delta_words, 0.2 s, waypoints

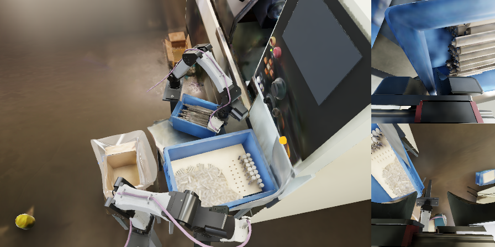R 76 913 153, 45 89 -7, -12 -1 -99, 87. L 178 1174 756, -22 97 -8, -86 -15 48, 18. Camera 1223, 0 85 53, 100 0 0

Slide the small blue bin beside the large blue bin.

R right 0 L right 32 up 13 near 1 cw 4 tipright 5 close 18
